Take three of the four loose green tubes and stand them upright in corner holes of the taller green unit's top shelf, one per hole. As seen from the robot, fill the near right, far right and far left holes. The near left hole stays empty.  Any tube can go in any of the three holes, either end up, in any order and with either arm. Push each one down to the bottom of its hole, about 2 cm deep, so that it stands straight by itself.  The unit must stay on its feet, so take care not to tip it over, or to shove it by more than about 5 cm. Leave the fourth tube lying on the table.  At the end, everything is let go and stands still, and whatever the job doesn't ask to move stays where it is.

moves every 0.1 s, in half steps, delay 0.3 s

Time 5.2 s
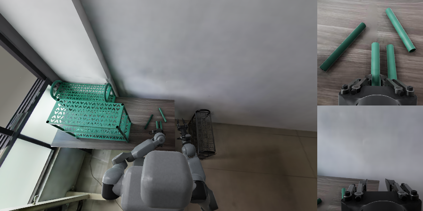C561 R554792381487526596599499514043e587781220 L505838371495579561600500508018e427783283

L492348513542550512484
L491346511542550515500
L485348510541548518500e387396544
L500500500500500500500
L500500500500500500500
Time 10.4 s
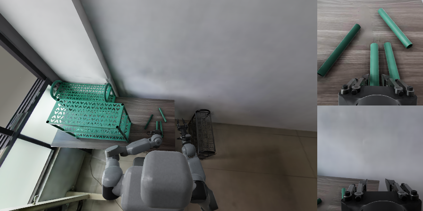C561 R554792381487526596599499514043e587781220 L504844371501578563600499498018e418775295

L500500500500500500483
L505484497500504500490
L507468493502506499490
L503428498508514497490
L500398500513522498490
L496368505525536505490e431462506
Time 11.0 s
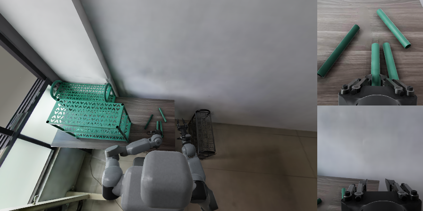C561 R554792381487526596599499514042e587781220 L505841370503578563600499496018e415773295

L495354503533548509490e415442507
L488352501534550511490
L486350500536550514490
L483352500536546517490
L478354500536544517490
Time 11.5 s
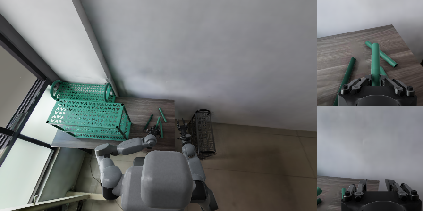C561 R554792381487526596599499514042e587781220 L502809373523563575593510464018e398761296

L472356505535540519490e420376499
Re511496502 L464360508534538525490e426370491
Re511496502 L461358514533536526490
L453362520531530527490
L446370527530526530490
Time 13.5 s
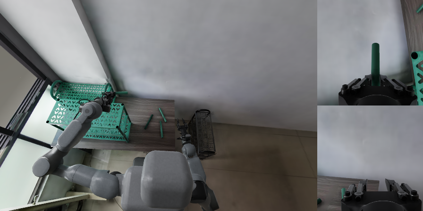C561 R555792381487526596599500513042e588780220 L417706395513559580480580444018e360699273

R473512482484492530500 L359472507491484536490
R459518472476490543500 L355476505488484535490
R446530460469490553500 L359480503486484536490
R434536453467492561500e497498488 L355482500486482536490
R420552443465498555500e492496481 L357486496483482536490
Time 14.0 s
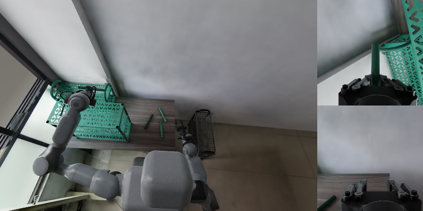C561 R547796377474534590596522519042e587780219 L380698396479565573461563433018e361697275

R409574431463498545500 L356488495481482535490
R391578422462502529500 L355492493478484535490
R396580423459508511500e450512481 L355496490477484533490
R398554429466508499500e464512498 L353502487474484533490
R416542434470506484500 L354502486473486531490
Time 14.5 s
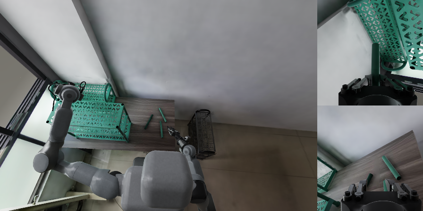C561 R526812362456546577576564505042e580782216 L342693395447562558454536419018e362694279

R429524447476504483500 L378532492472492519490
R437514454479500483500e474518533 L402560499471496508490
R458508468487498487500e512510538 L441560502478498500490
R475500481494496492500 L470544502487500495490
R493504490497498495500 L491522504495502496490
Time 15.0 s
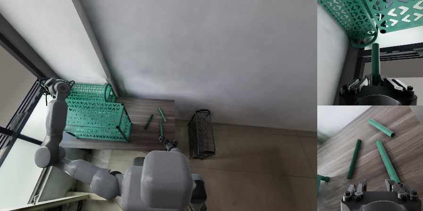C561 R508824346468571563583553482042e568786216 L309698394429559538456504410018e364692283

R495500496e514500510 L497510502
Re516500509 L500504500
hold
hold
hold
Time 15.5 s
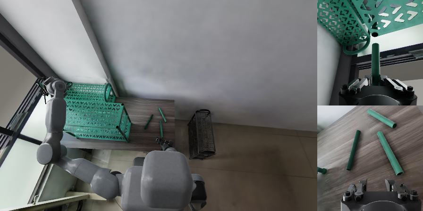C561 R505824344470573561585550483042e569787220 L305703394430562535456500410018e365692285

hold
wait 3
L499506503498500497490
L499512503495500493490
L498510501497500495490
L496510498497500495490
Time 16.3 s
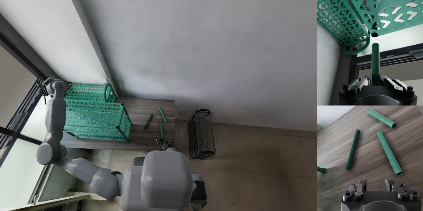C561 R505824344470573561585549483042e570787220 L305704394430563535456500410018e365692285

L497514499497500492490e504478502
L498510501498498494490e504474499
L494506499498498497490
L497512502495500493490
L496510501497500495490
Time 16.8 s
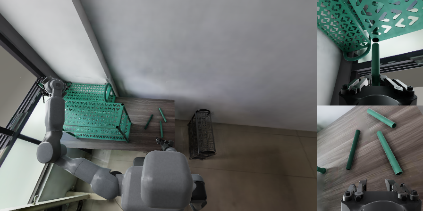C561 R505824344470573561585549483042e570787220 L305707394434568533456500410018e366690286

L497510499497500495490
L497514499497500492490e507478503
L498510501498500494490e507474503
L493506497
L497510499
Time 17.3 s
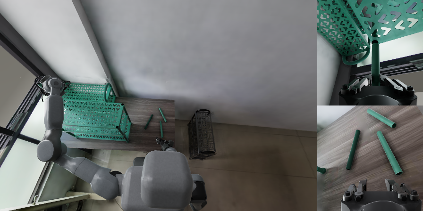C561 R505824344470573561585549483042e570787220 L305711395439572531455501411018e367688287

L500512500
L499510498
L500506500e502484496
L500506500e505478497
L497502499
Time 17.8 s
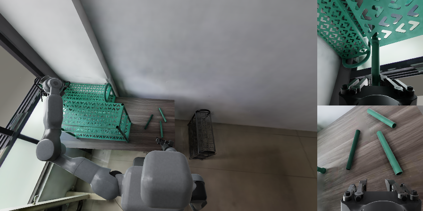C561 R505824344470573561585549483042e570787220 L304713395439573531455501411018e367685287

L497502499
L496504501
L494504502
L490504500e505486504
L498508497501498504490e499490491
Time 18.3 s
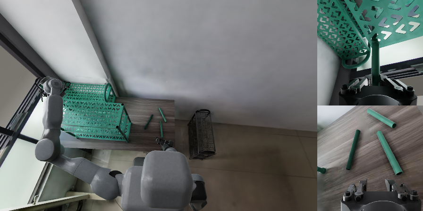C561 R505824344470573561585549483042e570787220 L304714395439573531455501411018e367683285

L503510493502498511490
L510514493503500512490
L508512494502500506490
L509508499502502506490
L510506500504500509490
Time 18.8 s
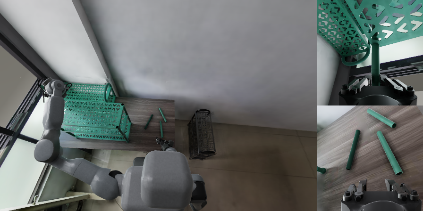C561 R505824344470573561585549483042e570787220 L304715395434568532456501410018e367683283

L513510498504500509490e494500485
L512508499502502506490e497496488
L506508501
L504512502
L503512501
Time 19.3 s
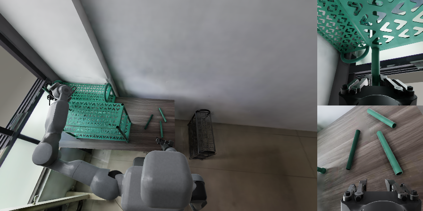C561 R505824344470573561585549483042e570787220 L306717394430563534456500410018e365684280

L503514501
L503518501
L502522499
L500500500500500500490
hold
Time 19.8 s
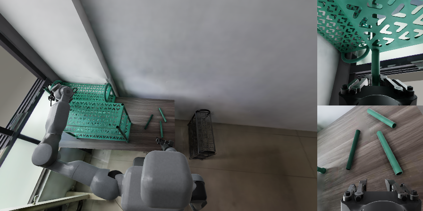C561 R505824344470573561585549483042e570787221 L306718394430562535456501410018e364685279

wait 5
R501504509501498494500 L503500501500500500529
R501506516505494489500 L504498499500500500529
R509516538507486475500e550502573 L511490495501500502524
R519524555511482463500e564500604 L518482490501500502507
R538526583516478450500 L531468486
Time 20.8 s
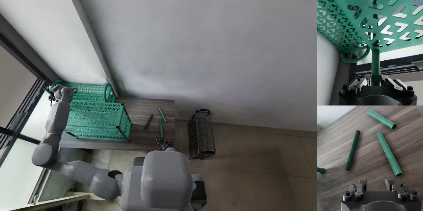C561 R505824346471573562587547485042e572787226 L306719394430562535456501410040e364685279

R542532593519476443500 L544456482
R531544591513478452500e537484620 L555446481
R518558580503480462500e531480619 L559444476
R519554562496490476500 L556448479
R507546542492496491500 L548452482
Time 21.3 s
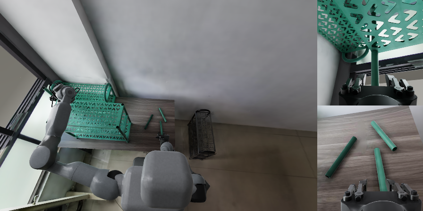C561 R511833363489574566599510506042e581787247 L315711389429562534457500410046e363684276

R496534522492500498500e507486549 L534466486e504474488
R496524515493500500500e516482547 L523474491e505472489
R502510511 L509484496
R505504507 L502492499
hold
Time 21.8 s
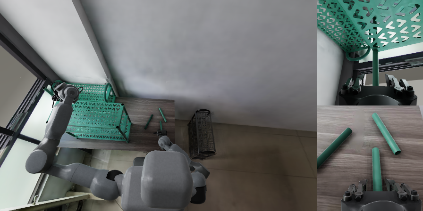C561 R513843373493578562599501510042e583784264 L325702385430562535456500410046e363681273

L500496500
L500496500
L500496500
L500496500
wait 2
R500500500500500500460
R500500500500500500460
R500500500500500500471
R500500500500500500483
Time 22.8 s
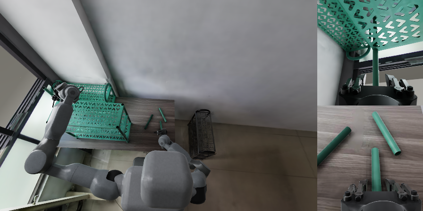C561 R513844373493579561599500511030e584783266 L326702385429562535456501410046e364680273

R500500500500500500483
R500500500500500500483
R500484500503500501490
R501468502
R497428507510492500490e541472525
R496394512518484498490e560458534
R485368525532470490490
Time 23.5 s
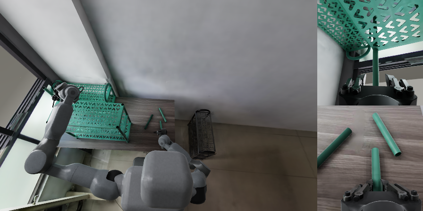C561 R513841373493578562599500511018e587781267 L326701385429561535456501410046e364679273

R466360528540462487490
R456362528544456482490e565430555
R453362530547454480490e567414566
R454362532552452477490
R451364531551452475490
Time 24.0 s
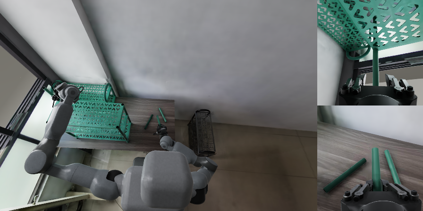C561 R504810378478559577592487536018e599770275 L326701385429561535456501410046e364679273

R452370526550454473490
R450366527551456472490
R453372523552456469490e528406551
R451372521551458468490e524404549
R457378522551460465490
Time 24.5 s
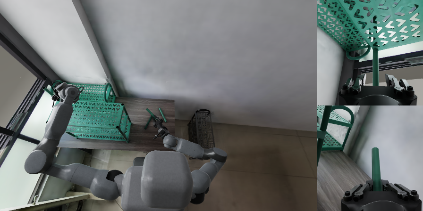C561 R489776385451530582563447557018e610750289 L326701385429561535456501410046e364679273

R453376520551460465490
R458384519550464460490
R455382516552466459490
R453386513552468459490
R449390511551468458490e482428537
